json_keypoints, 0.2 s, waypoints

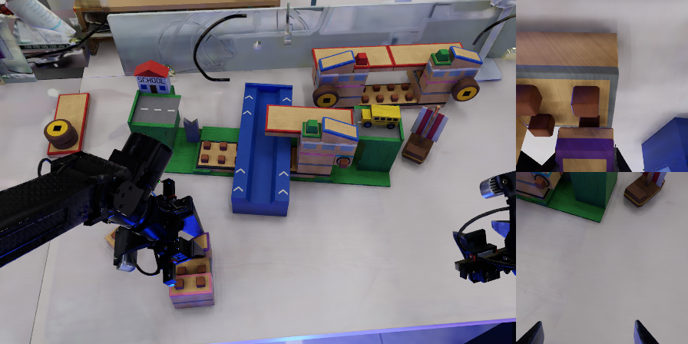R 259 -311 178, 68 19 -71, 26 -96 0, 53. L 296 78 62, 4 -49 -87, 100 9 -1, 31. Camera -2 0 710, 56 -2 -83, -2 -100 1
{"right": {"points": [177.6, -333.7, 263.0, 249.3, -276.0, 177.7, 268.6, -346.6, 177.6]}, "left": {"points": [291.2, 136.6, 166.9, 321.3, 80.0, 62.3, 270.7, 75.3, 62.6]}}

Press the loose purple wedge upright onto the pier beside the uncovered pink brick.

{"right": {"points": [177.6, -333.7, 263.0, 249.2, -275.5, 177.7, 268.7, -347.1, 177.5]}, "left": {"points": [292.2, 136.7, 165.2, 306.9, 78.6, 60.7, 287.0, 76.7, 60.9]}}
